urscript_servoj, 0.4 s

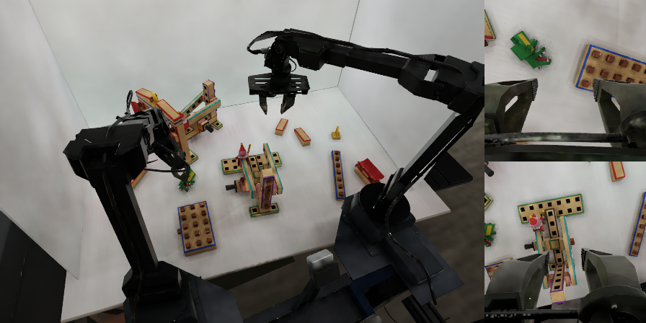R joints 31 -6 9 -8 79 54, 318 -122 322, 17 -5 -98, -37 -93 -2, 37. L joints -14 13 20 -11 59 -109, 350 169 154, -7 -14 -99, -98 -18 10, 65. Camera -220 190 828, 60 -24 -76, -38 -92 -1
servoj([0.5425, -0.1017, 0.1612, -0.1397, 1.3762, 0.9421]) # right
rq_move(114) # right
servoj([-0.2463, 0.2287, 0.3530, -0.1907, 1.0312, -1.9085]) # left
rq_move(12) # left

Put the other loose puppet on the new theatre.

servoj([-0.1429, 0.4340, 0.2172, -0.3401, 0.9613, -2.1745]) # left
rq_move(10) # left
